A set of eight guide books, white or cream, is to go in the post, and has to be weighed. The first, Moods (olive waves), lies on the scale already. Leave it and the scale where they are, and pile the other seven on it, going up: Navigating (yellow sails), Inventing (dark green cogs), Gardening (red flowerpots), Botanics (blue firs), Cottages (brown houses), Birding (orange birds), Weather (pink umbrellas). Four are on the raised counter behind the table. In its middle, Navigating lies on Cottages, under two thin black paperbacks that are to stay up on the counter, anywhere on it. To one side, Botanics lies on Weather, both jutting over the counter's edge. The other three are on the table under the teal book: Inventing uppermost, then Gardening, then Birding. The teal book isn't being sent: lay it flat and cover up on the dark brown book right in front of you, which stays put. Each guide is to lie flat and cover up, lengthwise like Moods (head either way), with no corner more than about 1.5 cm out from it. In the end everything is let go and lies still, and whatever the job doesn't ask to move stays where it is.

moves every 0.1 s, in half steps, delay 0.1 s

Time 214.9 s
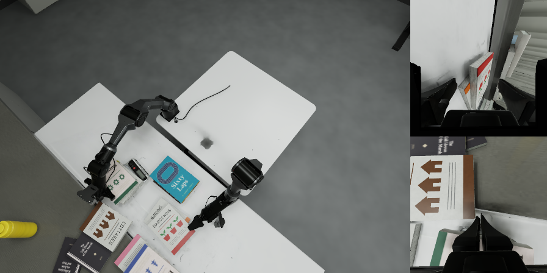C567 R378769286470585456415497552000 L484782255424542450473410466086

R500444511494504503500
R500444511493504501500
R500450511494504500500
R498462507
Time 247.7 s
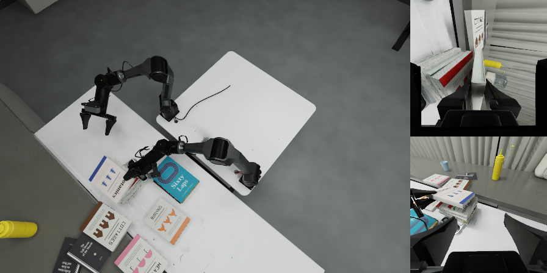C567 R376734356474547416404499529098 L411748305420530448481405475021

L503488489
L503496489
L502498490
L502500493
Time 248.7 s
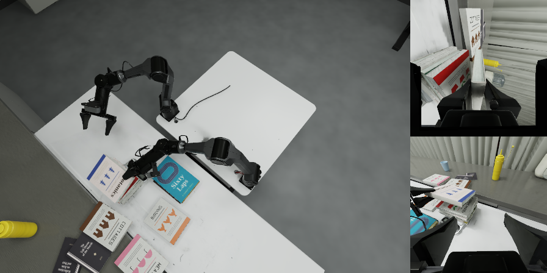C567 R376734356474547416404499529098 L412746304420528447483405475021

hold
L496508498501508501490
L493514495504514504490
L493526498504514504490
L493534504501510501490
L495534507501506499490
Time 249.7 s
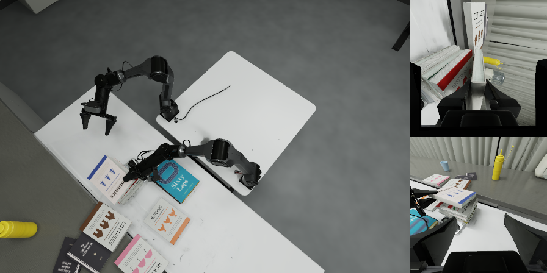C567 R376734356474547416404499529098 L411751303416528453483405473022

L498540504510502488509
L499536501512502486520
L499538501511502485514
L509534516508502488509
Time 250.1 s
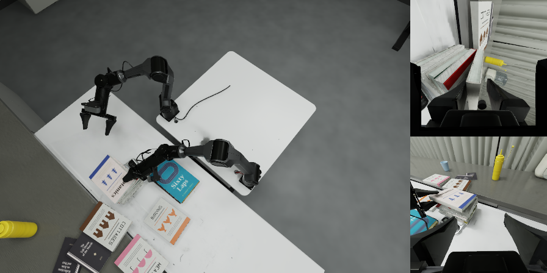C567 R376734356474547416404499529098 L411753303417533454481407468044

L519532529505502490500
L527528538503502492500
L534528545503502492500
L525528534503502492500
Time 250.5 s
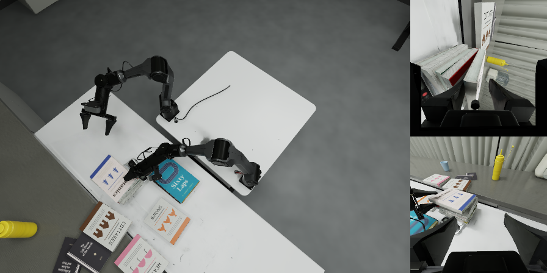C567 R376734356474547416404499529098 L413753307418534455479408468046

L526530528503500492500
L524530524502500493500
L526532525502500493500
L520532522500500492500
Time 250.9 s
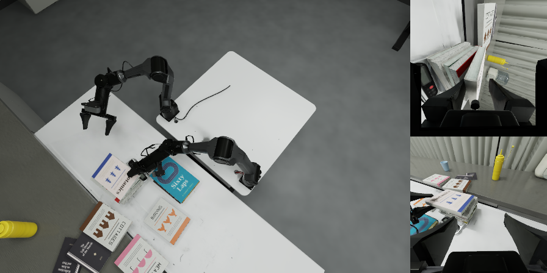C567 R376734356474547416404499529098 L416753310418534455480408466046

L516530520500500492500
L515530519499502490500
L518532519499502490500
L520534519499502490500
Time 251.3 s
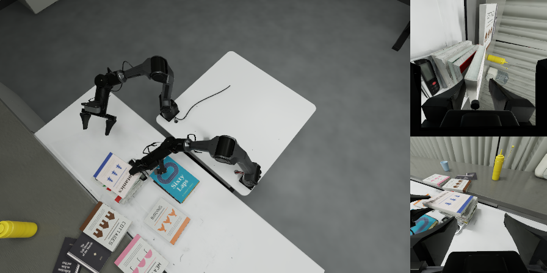C567 R376734356474547416404499529098 L418752312417534455480408466046

L520534519499500490500
L518534516499500490500
L512534510499500490500
L510534507499500490500
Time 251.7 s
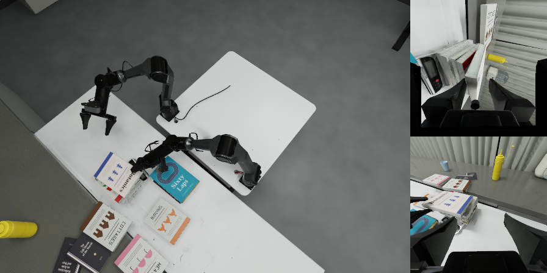C567 R376734356474547416404499529098 L419752314417534456480408466046

L508534506499500490500
L507534505499500490500
L507534505499500490500
L506530503498500491500
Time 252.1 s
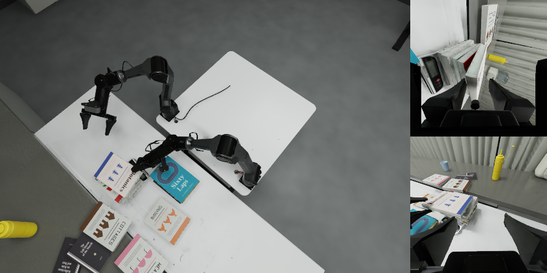C567 R376734356474547416404499529098 L420753314418535455480409465046

L504526502497502494500
L501520501
L501512501
L499504501
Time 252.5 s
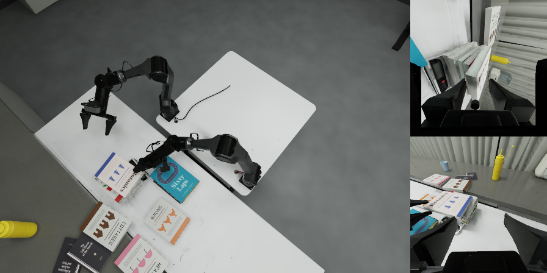C567 R376734356474547416404499529098 L421756314419537455477409466046

hold
hold
L493498495
L488498490
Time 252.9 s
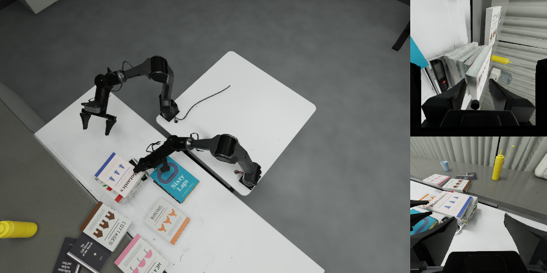C567 R376734356474547416404499529098 L421756314419537455477409466046

L482498484
L478496482
L478490482
L479488484
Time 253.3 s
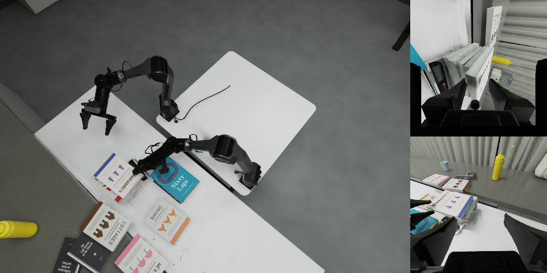C567 R376734356474547416404499529098 L419758312419538455476409466046

L481486488
L482486489
L482486489
L484488488
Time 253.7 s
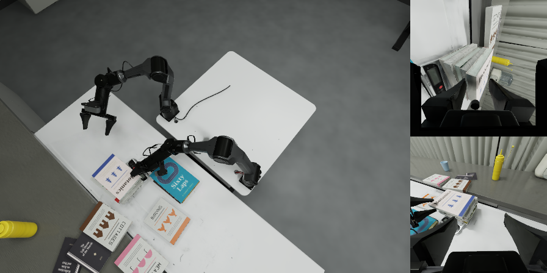C567 R376734356474547416404499529098 L417758310419538455476409467046

L488488492
L489488497
L492486500
L490486501
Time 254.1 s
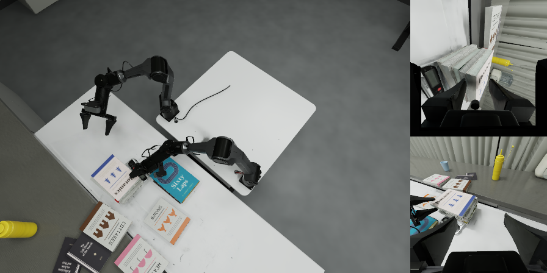C567 R376734356474547416404499529098 L417758309419538455476409466046

L492486500
L492486500
L494488500
L497490500
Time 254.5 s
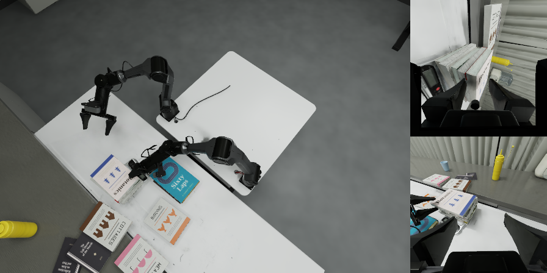C567 R376734356474547416404499529098 L416757309419538456476409466046

L499494501
L499496501
L500496500
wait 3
L503504503
L503508506
L504512504
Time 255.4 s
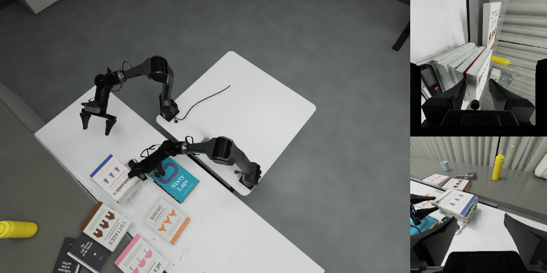C567 R376734356474547416404499529098 L415757309418537456477409466046

L504514502
L504518502499498499506
L504520502499498499506
L512520510
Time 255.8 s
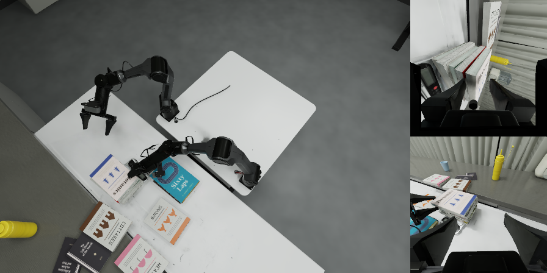C567 R376734356474547416404499529098 L415756309418536456478409466051

L521518516
L519518512
L521512511
L524512508
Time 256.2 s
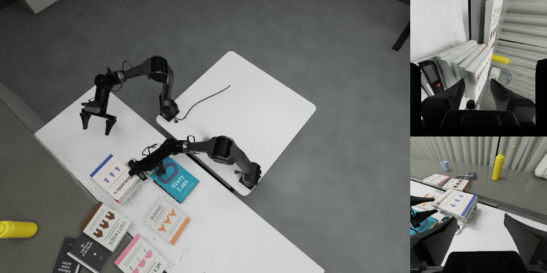C567 R376734356474547416404499529098 L416757312417536457478409466051

L525516510
L525518510499496496500
L525518510500496494500
L524520508500496494500
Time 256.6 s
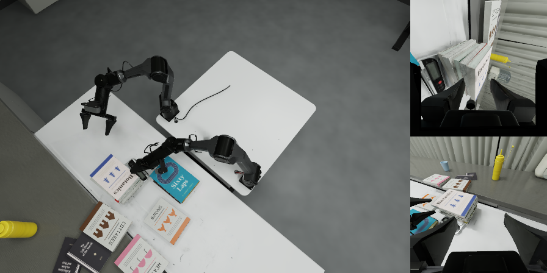C567 R376734356474547416404499529098 L418756314417535457478408467051

L524522505500496494500
L520524501497496494500
L516524496497496494500
L513522496499496496500
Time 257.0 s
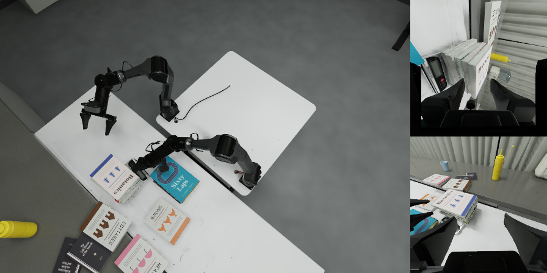C567 R376734356474547416404499529098 L420755315417536457478408467051

L513522496499496496500
L513522496499496496500
L509518498
L506512497
